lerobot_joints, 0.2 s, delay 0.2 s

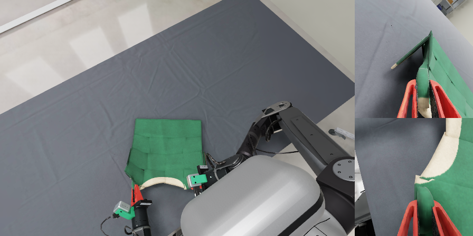R joints -7 148 -32 -69 -76 46, 193 6 88, 18 64 -75, 91 -40 -12, 12. L joints 25 123 -36 135 71 -129, 310 195 101, 87 -29 -39, 3 -77 64, 12. Camera 218 67 926, 27 -19 -94, -58 -82 0
{"right_j1.pos": -6.9, "right_j2.pos": 147.8, "right_j3.pos": -31.6, "right_j4.pos": -69.4, "right_j5.pos": -75.7, "right_j6.pos": 45.5, "right_grip.pos": 12, "left_j1.pos": 25.0, "left_j2.pos": 123.3, "left_j3.pos": -35.8, "left_j4.pos": 134.8, "left_j5.pos": 71.3, "left_j6.pos": -129.4, "left_grip.pos": 12}

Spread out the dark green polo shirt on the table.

{"right_j1.pos": -11.0, "right_j2.pos": 151.5, "right_j3.pos": -34.1, "right_j4.pos": -72.2, "right_j5.pos": -77.5, "right_j6.pos": 45.0, "right_grip.pos": 0, "left_j1.pos": 27.7, "left_j2.pos": 121.7, "left_j3.pos": -38.6, "left_j4.pos": 138.4, "left_j5.pos": 68.8, "left_j6.pos": -131.0, "left_grip.pos": 0}
